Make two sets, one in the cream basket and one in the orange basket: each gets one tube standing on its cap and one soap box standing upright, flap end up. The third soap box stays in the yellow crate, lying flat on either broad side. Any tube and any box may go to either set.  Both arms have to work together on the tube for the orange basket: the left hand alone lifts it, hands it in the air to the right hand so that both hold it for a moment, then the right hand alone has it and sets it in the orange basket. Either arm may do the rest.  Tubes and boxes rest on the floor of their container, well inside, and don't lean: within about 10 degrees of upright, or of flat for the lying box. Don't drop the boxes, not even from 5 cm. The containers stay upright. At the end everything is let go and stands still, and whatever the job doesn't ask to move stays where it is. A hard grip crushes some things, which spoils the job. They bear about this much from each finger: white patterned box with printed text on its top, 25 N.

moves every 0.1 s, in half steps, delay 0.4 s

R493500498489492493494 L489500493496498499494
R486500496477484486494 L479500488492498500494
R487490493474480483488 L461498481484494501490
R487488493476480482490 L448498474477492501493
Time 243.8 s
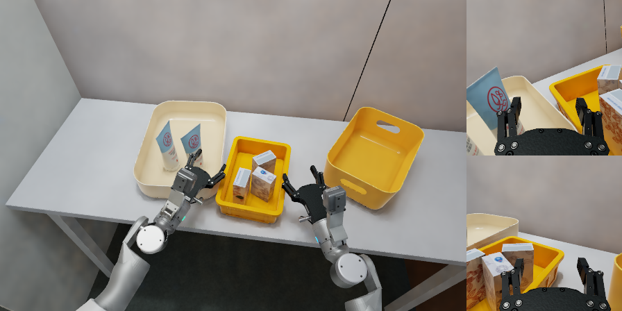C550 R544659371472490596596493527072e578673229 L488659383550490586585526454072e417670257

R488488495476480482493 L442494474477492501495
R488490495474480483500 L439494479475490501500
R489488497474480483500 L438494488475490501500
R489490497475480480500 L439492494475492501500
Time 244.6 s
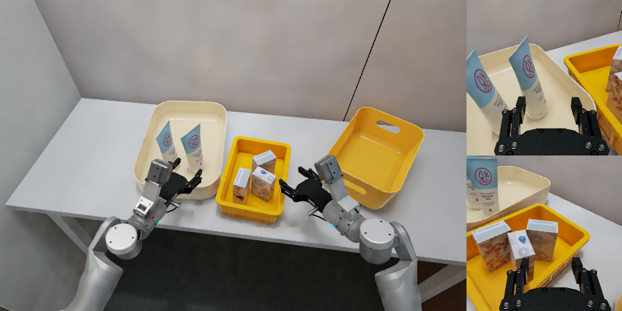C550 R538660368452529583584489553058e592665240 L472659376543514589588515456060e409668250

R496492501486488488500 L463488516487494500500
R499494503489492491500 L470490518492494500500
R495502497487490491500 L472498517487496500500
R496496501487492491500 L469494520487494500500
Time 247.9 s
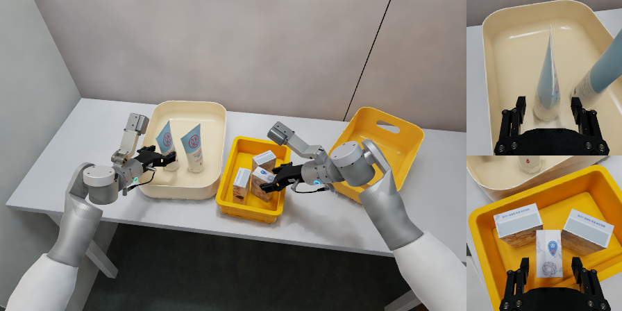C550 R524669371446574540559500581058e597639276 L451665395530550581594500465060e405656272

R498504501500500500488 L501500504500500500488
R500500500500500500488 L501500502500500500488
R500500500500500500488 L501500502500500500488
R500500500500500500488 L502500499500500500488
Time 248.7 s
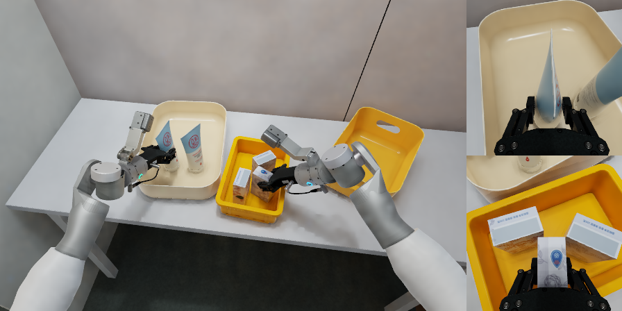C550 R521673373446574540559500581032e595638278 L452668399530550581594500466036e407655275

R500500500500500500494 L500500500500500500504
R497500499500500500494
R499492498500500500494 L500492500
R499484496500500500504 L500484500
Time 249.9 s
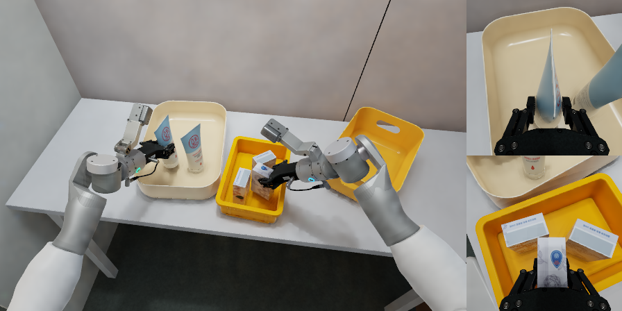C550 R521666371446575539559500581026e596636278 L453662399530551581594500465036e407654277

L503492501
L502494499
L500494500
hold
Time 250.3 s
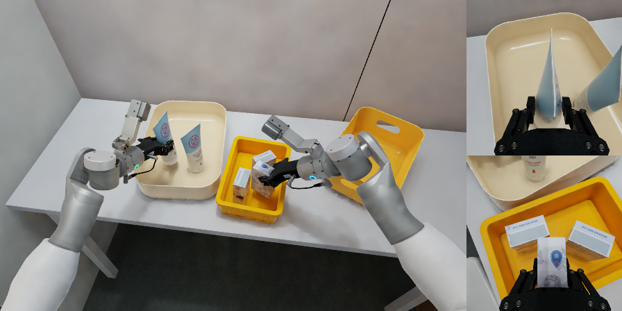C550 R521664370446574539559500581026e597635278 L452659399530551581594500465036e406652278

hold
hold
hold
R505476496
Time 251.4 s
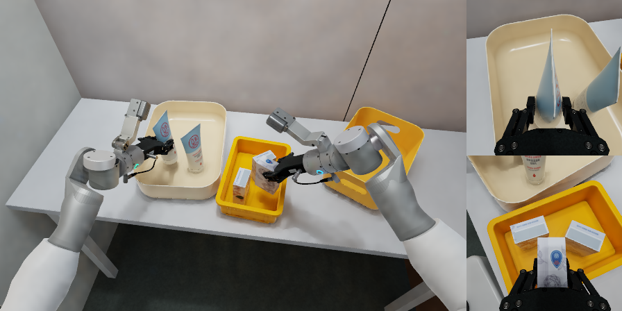C550 R524655369447575540560500580026e600631278 L452658399530550581594500465036e405652278

R563474522501514497500
R566482524500514500500
R571484526500516500500
R572486528500516500500
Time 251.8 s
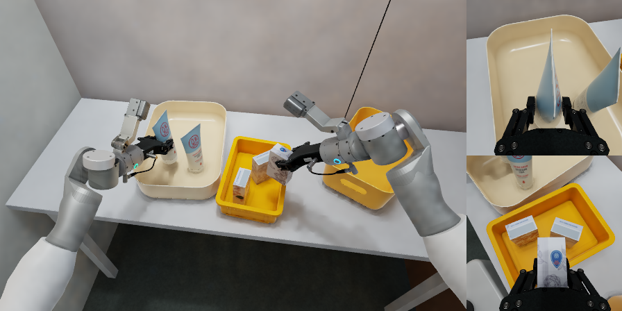C550 R530645369449574543565501576027e603627277 L452658399530550581594500465036e404651278

R572488528500518500500
R572490530500518500500 Le487488500
R543494518500510500500e512474492 Le487488500
R543496518500510500500e512472492
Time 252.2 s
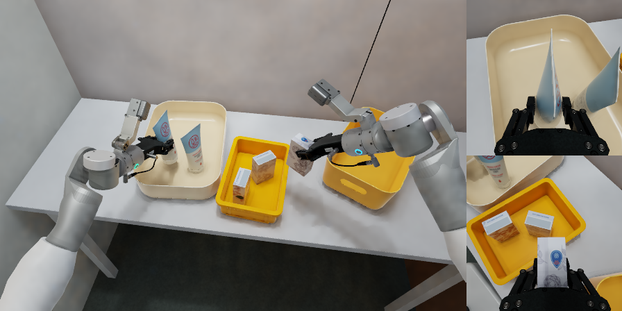C550 R545641374455574549574500568027e607622275 L453658399530550581594500465036e404650278

R560498525499514498500
R575496531500518500500
R545498517500512500500
R545500517498512501500
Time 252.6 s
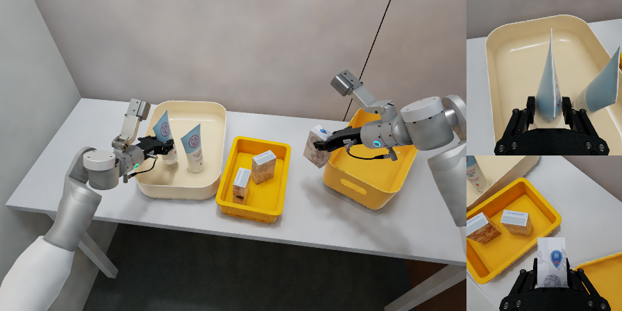C550 R555639378458574553579501561027e609619273 L453658399530550581594500465036e403649278

R555500523498514501500e504480499
R570502531500518500500e504476499 Le489488499
R572504530499518498500 Le487488500
R574506529500518500500
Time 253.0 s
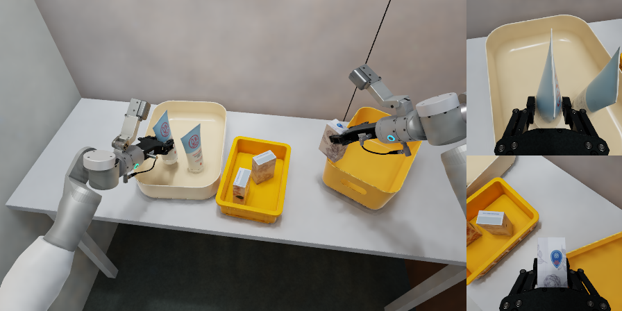C550 R566639383464574557585500553027e610616273 L453658399530550581594500465036e403649278

R570506529500516500500
R566512530500516500500
R564516530498516501500
R563520529498516501500
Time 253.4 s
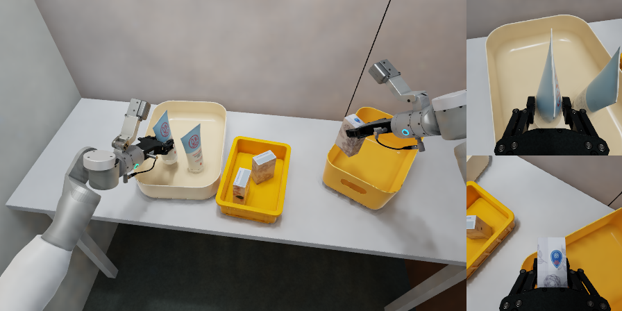C550 R580639389471574561591500543027e610612273 L452658399530550581594500465036e401648278

R558530526500516500500
R556540525500516500500
R544542520499512503500e491500511
R531552513498512501500
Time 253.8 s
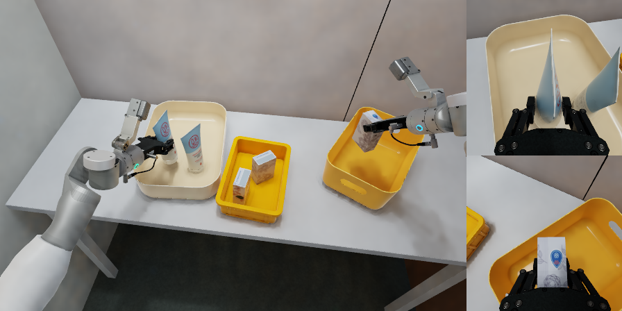C550 R594641395478574563595500532027e609612275 L453658399530550581594500465036e401648278

R526564511499514498500 Le492490500
R510554505498508501500 Le492490500
R503554501499508503500
R503556503501510502500
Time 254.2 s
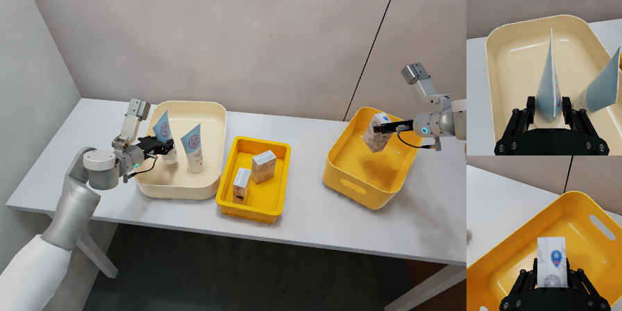C550 R604647399483574565597501524027e607612277 L453658399530550581594500465036e401648278

R498566501498508501500 L502486499500504500500
R496558499498506501500 L502470499500510500500
R494546500 L500446500500516500500
R496540499 L498430501500518500500
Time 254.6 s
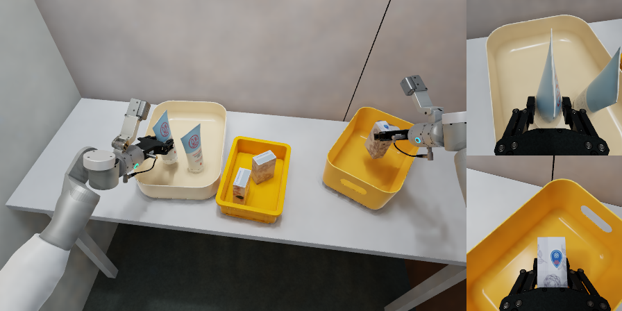C550 R608659401490574567599500514027e606617277 L452658399530550581594500465036e400646279

R496530501 L497420503502520499500
R497528499 L499420503503522501500
R496520499 L495444504501516502500e481446512
R496512499500498500532 L498442501501516502500e483444514
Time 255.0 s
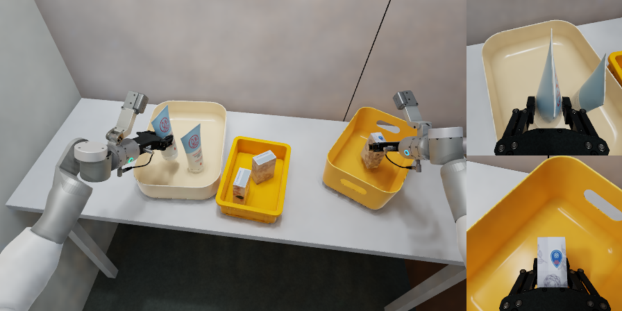C550 R608669401493574566599500511027e605622276 L453651399537550578590499457036e398642280

R496504501500498500532 L503434497500522500500
R499504498498500501523 L500440500503516501500
R499504498498500501506 L504442499503516501500
L516438491500522500500
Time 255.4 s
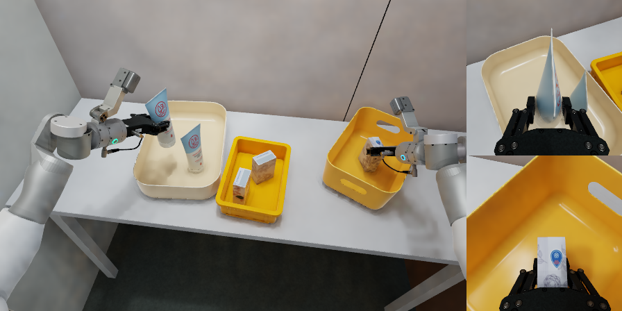C550 R608673400493574566599500511027e605624276 L454639399547550573584500446036e395633284

L511446496502516499500
L520462492502514499500
L535476483500518500500
R500480487503494501500 L551482476502522499500
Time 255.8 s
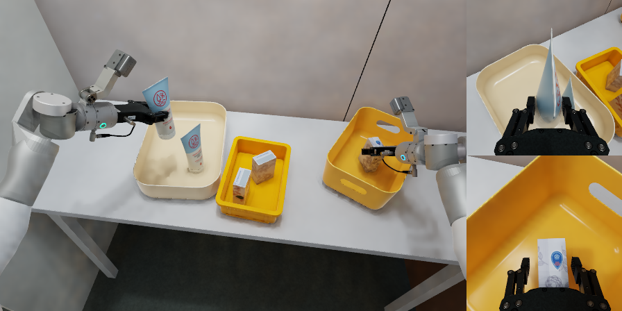C550 R608673401492574567599501511057e605624277 L456627397558551564574500433036e394623287

R501460477503488501500 L558490472502524499500
R503444468505482503500 L556504470500524500500
R496436468505478503500 L551506474500522500500
R494434468505478503500 L545510478500518500500
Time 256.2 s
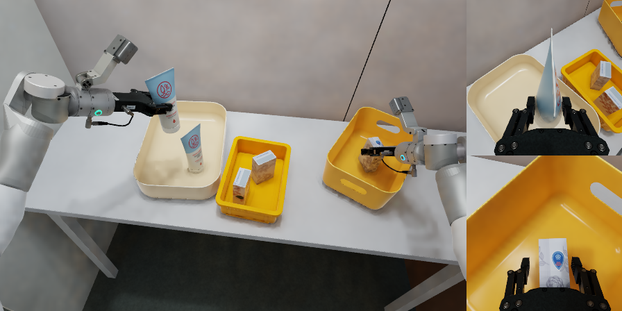C550 R607673400491574566599501512057e605623276 L461620395565550557566500424036e395618290

R480436470506476505500 L545512478500518500500
R468438472508474504500 L547514475500520500500
R465444473507476502500 L545514476498520501500
R460450473507476502494 L545516476498520501500
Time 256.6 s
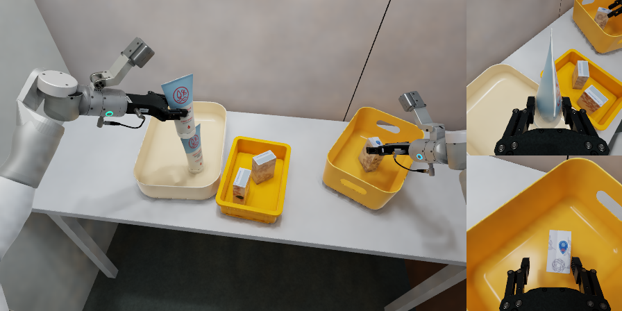C550 R606662394480572566597503526057e611619271 L472620389574550546553500415036e397617292

R453456471506474505494 L547516477500520500500
R454462472506476505490 L545516478500520500500
R453464471508476504493 L545516476500520500500
R448464468508474504500 L547518475500520500500
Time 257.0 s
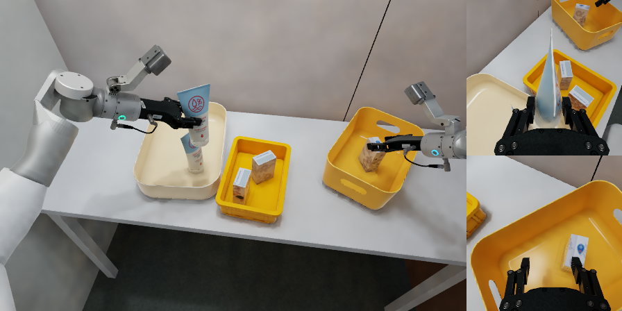C550 R599651388466569564590505543056e614615267 L481623384579550535540500409036e400617294

R453468471505476503500 L545518476500518500500
R451470471505474503500 L545518476498520501500
R446468468506474505500 L549520474498522501500
R451472471506476505500 L545518478500518500500
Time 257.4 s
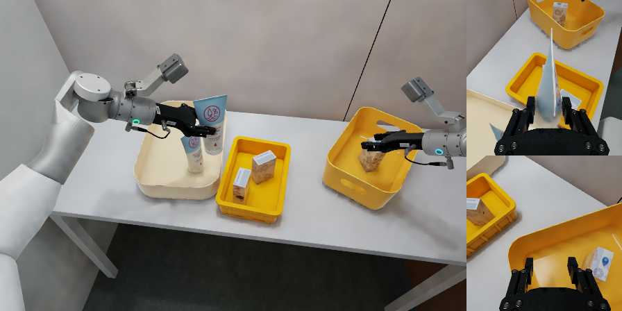C550 R588643382452565560581506559047e616613264 L490626379583550524527500404036e404617297

R449472472506476505500 L545518476500518500500
R446470468508474504500 L547520475500520500500e526488515
R447470470508476504500 L547522475498520501500e526486515
R444472469506476505500 L545518476498518501500
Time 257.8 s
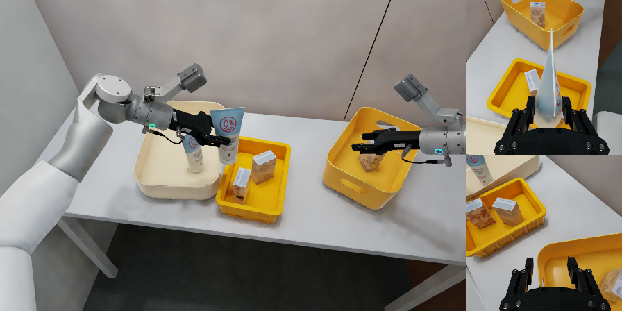C550 R579638377441562553570506571046e617612263 L499629375585551513515500401036e408617299

R440470468506474505500 L547518475499518498500
R440468468506474505500 L549520474499518498500
R440470468506476505500 L545524476498518501500
R442472470506478505500 L541522477498516501500
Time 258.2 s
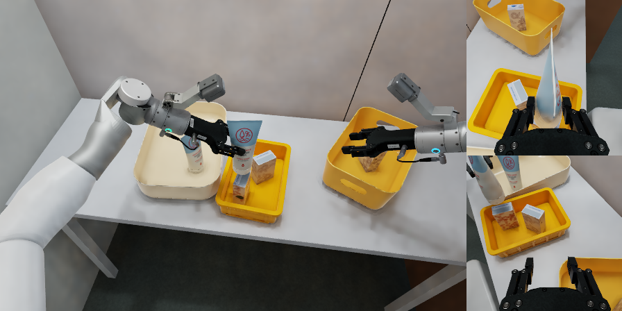C550 R569632371431558544556504582046e617611263 L508633370586551501501500400036e413616302

R450474474506480505500 L534516481500512500500e524486509
R460478479505484503500e497484505 L527512485500510500500e517482507
R477486486503490501500e500482500 L513508496
R484492488502494499500 L511504496500504500500
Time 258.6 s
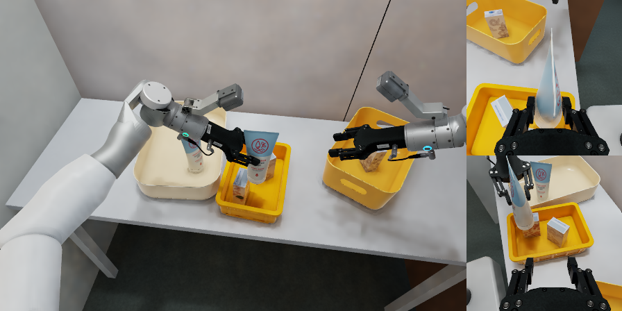C550 R555626364422554532539503592046e616610265 L518637364586550489487500401036e421616305

R484492488503494501500 L511504495
R482492489503492501500 L512506492497504499500
R485492492501494502500 L510506493
R486492494501496502500 L509506495500504500500e505482503
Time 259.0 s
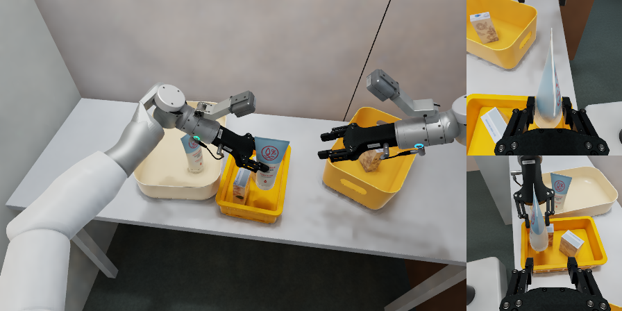C550 R548623360418552525530501595046e615608267 L523640362585551484481500402036e424614307

R487492493503496501500e501484497 L507504496e503480503
R487492491503494501500e501482497 L504504499
R491496492 L506502498500502500500
R496496495 L505502496
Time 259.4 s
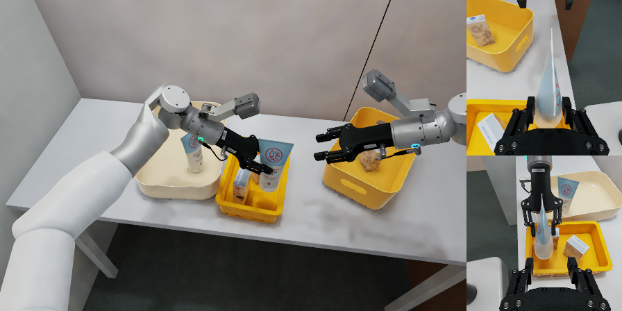C550 R545622358417551522526501596046e615608267 L525640361584551482479500402036e426614307

hold
hold
hold
hold
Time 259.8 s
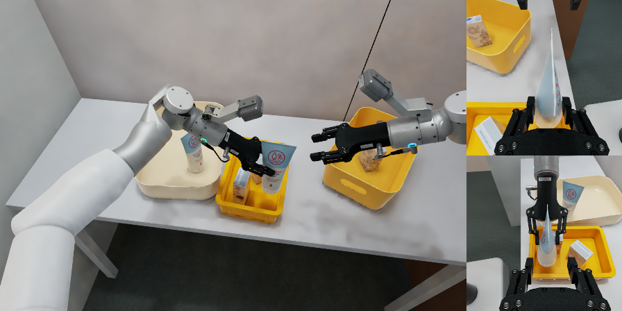C550 R543620357416550520523500597046e615606267 L526641360584551481477501403036e427612307

hold
hold
hold
hold
hold
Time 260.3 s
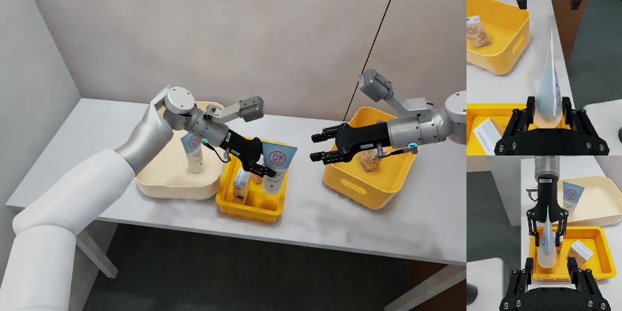C550 R543620356416550520523500597046e615606267 L527641360584551480476500403036e428612308

R489506504
R476512505
R458524507
R452528507
R455528503
R463522503501498502494
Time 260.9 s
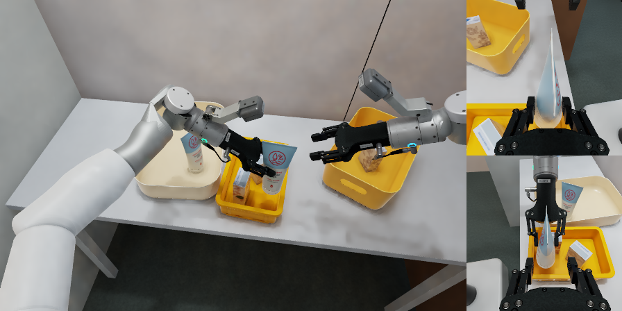C550 R542620357416550521524499597046e615606267 L527641360584551480476500403036e428612308

R470518503501498502494
R476514503500498500488
R480512502500500500491
R482510501500500500494
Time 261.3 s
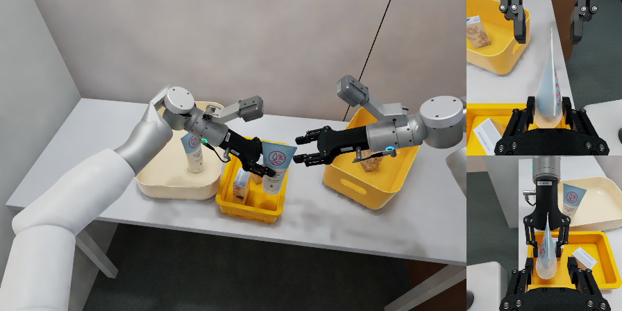C550 R534625359416550521524499597046e613608270 L527641360584551480476500403036e428612308

R487508500e499492503
R487508500e497492503
R488508502
R486508502
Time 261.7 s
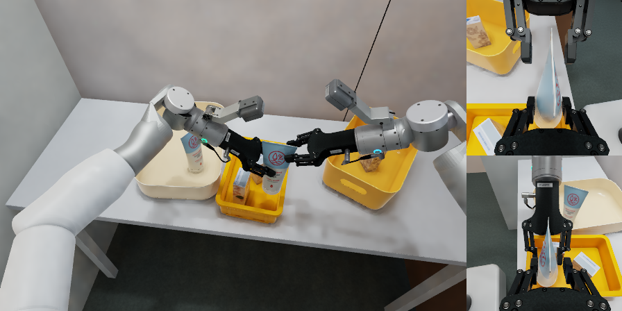C550 R530627360416549521524499597034e612609271 L527641360584551480476500403036e428612308

R488506502
R494504500500498500494
R496502499501500502494
R497502499501500502488
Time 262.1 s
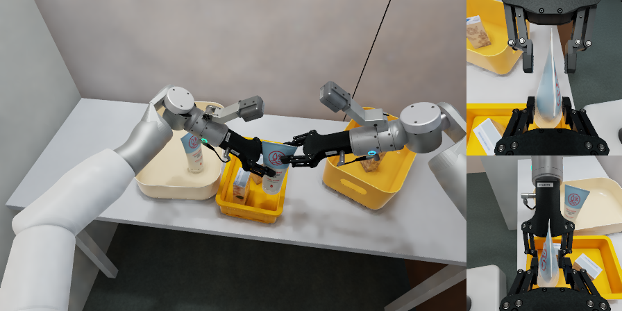C550 R528628360416549521524499597033e612608271 L527641360584551480476500403036e428612308

R497502499500498500488
R500500500500498500488
R498500501500500500489
R498500501500500500490
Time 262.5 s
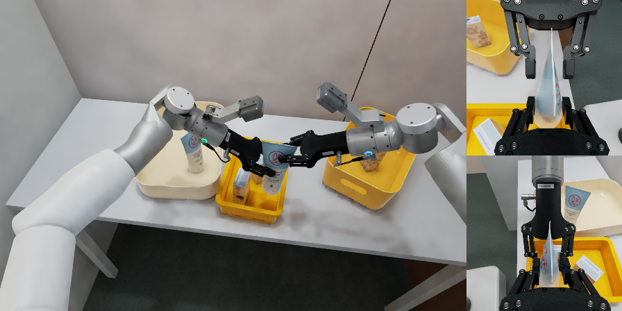C550 R527629360415549521524499597027e611608272 L527641360584551480476500403036e428612308

R500500500500500500494
R500500500500500500494
R500502500500500500494
R500500500500500500504
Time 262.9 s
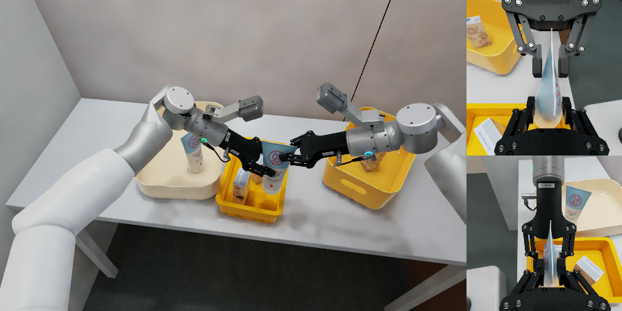C550 R527629360415549521524499597017e611608272 L527641360584551480476500403036e427612308

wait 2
L500500500498500501525
L500500500498500501525
L500500500500500500518
hold
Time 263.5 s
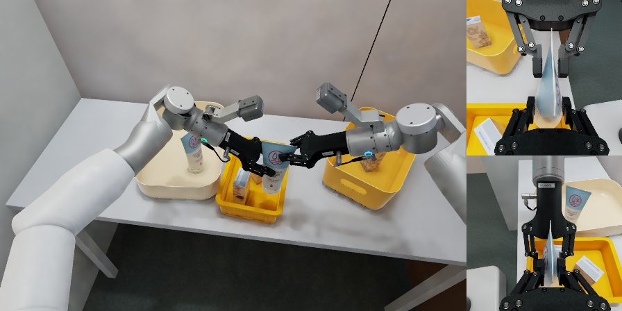C550 R527629360415549521524499597017e611608272 L527641360584551480476500403036e427612308

hold
hold
hold
R515490495 L488498502498486501500
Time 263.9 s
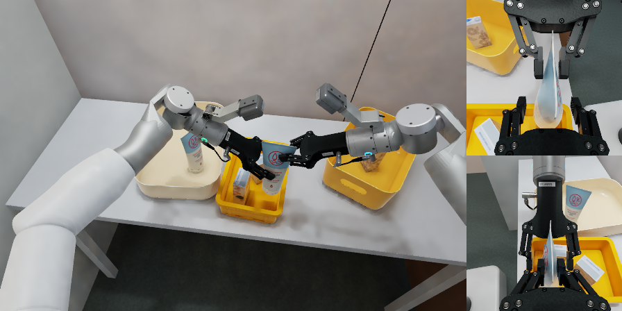C550 R527629360415549521524499597017e611608272 L527641360584551480476500403059e427612307

R533480492500502500500 L478494503499472503500
R554470492500508500500 L471500501499468503500
R562464491500512500500 L474506496497470503500
R552468492502510499500 L479510494497478503500
R554472500502510499500 L484510495499480503500
R563476506500512500500 L484510496499476503500
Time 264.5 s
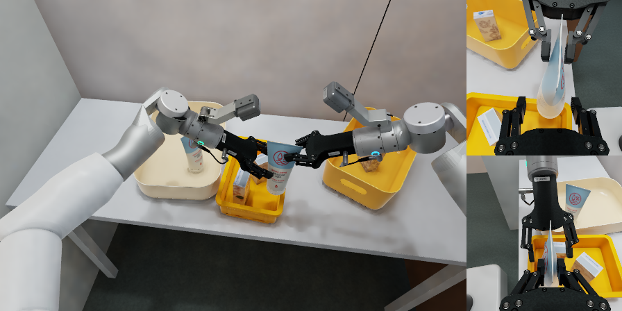C550 R531627359416549521525500597017e613608270 L524640361585552491490499401060e420613305

R566476509500512500500 L486512494497476503500
R566482517502512499500 L486512494497476503500
R569486527502514499500 L486514494499474503500
R565490528500514500500 L487514493499478503500
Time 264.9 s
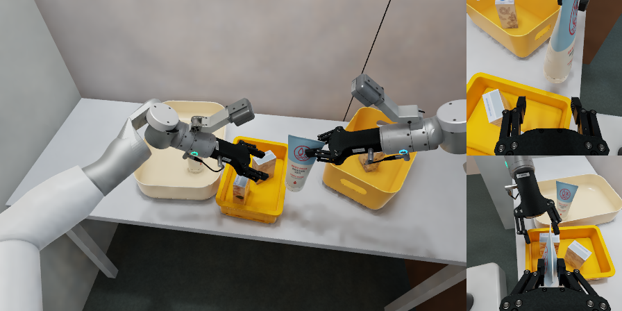C550 R542622358418550527531500595017e617606264 L520642361584553506508498400060e411616301

R561494529500514500500 L489516491497478503500
R564498532500514500500 L488514495497474503500
R560500532502512499500 L489514493498476501500
R557504535502512499500 L489514493498478501500
